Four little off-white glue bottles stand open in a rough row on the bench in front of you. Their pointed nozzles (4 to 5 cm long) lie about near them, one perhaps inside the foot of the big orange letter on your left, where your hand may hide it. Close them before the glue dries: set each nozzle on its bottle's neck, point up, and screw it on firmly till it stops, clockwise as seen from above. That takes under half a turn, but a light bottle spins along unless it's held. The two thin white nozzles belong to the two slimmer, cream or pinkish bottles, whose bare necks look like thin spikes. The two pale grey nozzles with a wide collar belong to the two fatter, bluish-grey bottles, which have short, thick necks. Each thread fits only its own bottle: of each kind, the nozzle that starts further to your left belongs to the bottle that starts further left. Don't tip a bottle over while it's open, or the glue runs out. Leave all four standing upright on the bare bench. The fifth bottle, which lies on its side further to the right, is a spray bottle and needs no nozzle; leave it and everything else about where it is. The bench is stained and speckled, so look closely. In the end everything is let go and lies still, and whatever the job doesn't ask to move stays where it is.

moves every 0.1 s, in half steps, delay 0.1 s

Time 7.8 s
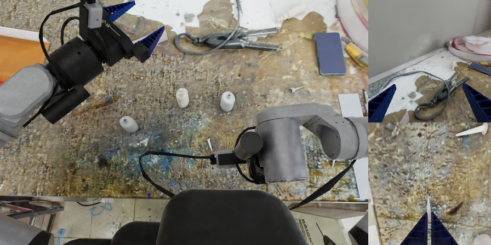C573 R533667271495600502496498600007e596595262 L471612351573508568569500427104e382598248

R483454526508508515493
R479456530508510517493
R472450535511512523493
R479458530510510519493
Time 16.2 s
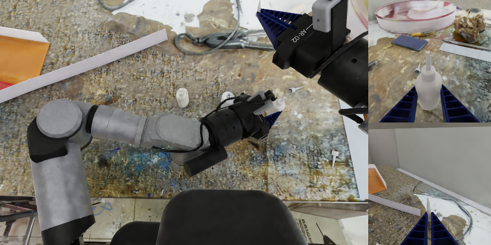C573 R527594332436512576576493564007e616591229 L550652306585532542544500410034e426612282

R492504485500498496493 L446456526502490498490
R492508481497498494493 L446462526500490500490
R489510477499500492493 L443466526500488500490
R487510475499500492493 L443466528502488500490
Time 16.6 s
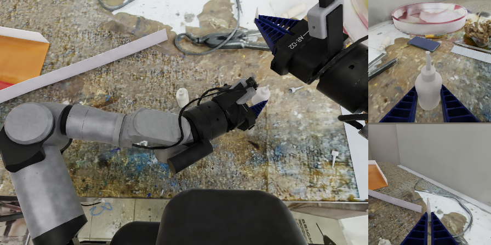C573 R526596329437515576576491565007e616590228 L538645312581531549552500414034e417607279

R479526476500500498493 L441474529502488500490
R472542479502500504493 L439478529500486498490e453500477
R465558478500498504493 L439482527500486498490e453506475
R464560484501498508493 L437490529500486500490
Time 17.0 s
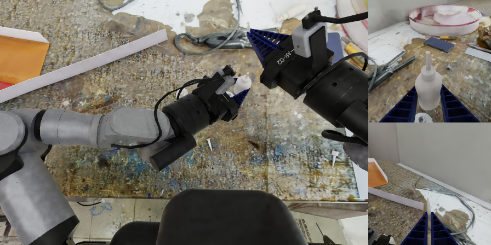C573 R521603325437514577576491564007e616594229 L526641318577531557560500420034e408604274

R465560492503498512493 L435496531500484500490
R467560494503498512493 L437498529500486500490
R481536494501498508493 L464498516500492500490
R483528496501498506493e498560516 L471504513500494500490e480514486
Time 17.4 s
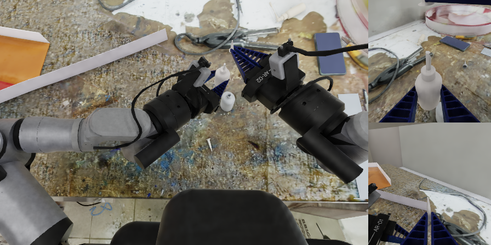C573 R516613325436507577576495564007e617605234 L515640323571531563566500425034e401603270

R482528500503500506493e494570519 L467508514500494500490e478518484
R482532498501500508493 L464510518500492500490
R486524498501500506493 L473506513
R488520499501500506493 L479506508500496498490
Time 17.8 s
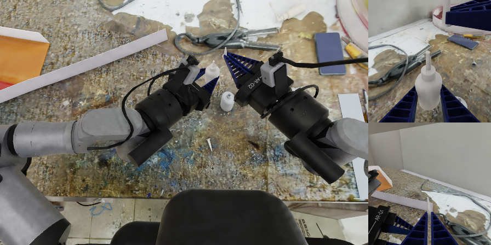C573 R513618325436503577577497564007e616617237 L509642326568531566569500428034e397606268

R490514499 L483504508
R494514499 L487504505
R494510501500500502493 L490502505
R494512501 L491502507500498500490
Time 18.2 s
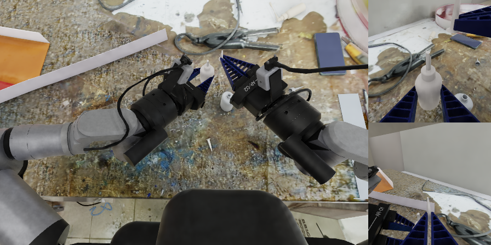C573 R511621325436501577577499564007e615622238 L506643327568531567571500429034e395606266

R496510500 L490502505
R496510500500500502493 L489504505
R496510500 L489504505500498500490
R498508500 L492502505
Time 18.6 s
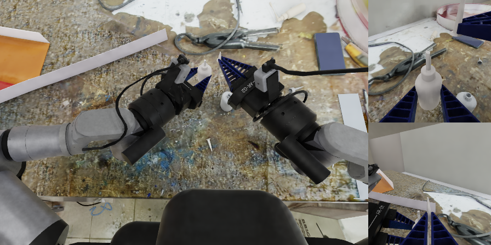C573 R511622325436500577577500564007e614626239 L504644328567531568571500430034e394606265

R498504500 L494500503
L496500502
hold
hold
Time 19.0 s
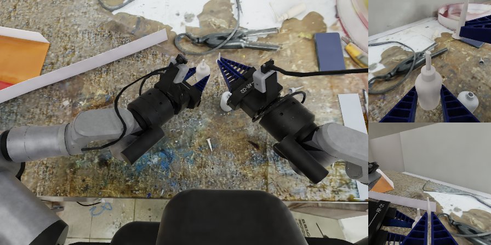C573 R510623325436500577577500564007e613627239 L503644328567531568572500430034e394607265

hold
R490500503 L500500500500498498490
R479500506 L502500500502498496490
R465500508498498502493 L506500497
R457500511496498502493
R465502510
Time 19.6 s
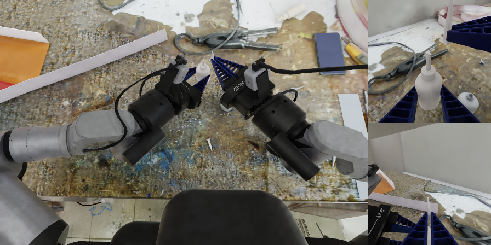C573 R504624327436501577577502564007e610630244 L503644328566529569572499431034e394608265

R477502507498500500493
R490506503
R496508498
R498514500
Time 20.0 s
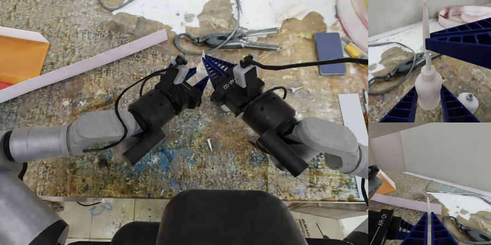C573 R501624328436501577577502564007e607632248 L503644329566529569572499431034e394608265

R498518500
R500522500
R502524500
R502522500
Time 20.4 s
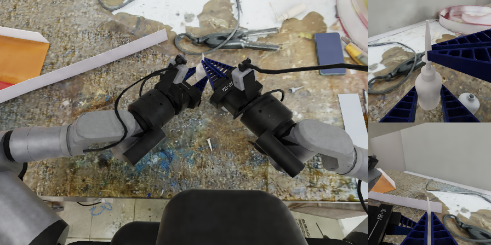C573 R501627328436501577577502564007e606634247 L503644329566529569573499431034e394608265

R500522500
R500514498498494500493 L501500490500516500490
R499508494498488500493 L502500482500532500490
R500502486498476500494 L502502478500538500490
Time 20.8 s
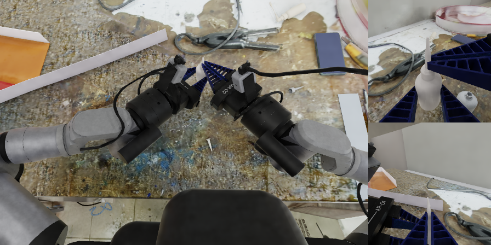C573 R501630327433501575575502567007e607634246 L503644328571529564567499426034e393606263

R502502482500466500494 L503500475500538500490
R502500482500464500494 L503498475500538500490
R502500482500464500493 L502496478500538500490
R500500482500464500494 L502498480500536500490
